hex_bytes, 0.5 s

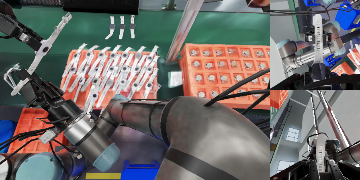R -281 313 174, -66 -39 65, 7 -88 -46, 21. L -243 280 239, 80 32 -51, -5 88 48, 35. Camera 710, -1 92 39, 100 1 0

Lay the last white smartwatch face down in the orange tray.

7F380A7F67F07FE7FBFFF7CF7986187FC7FD808558
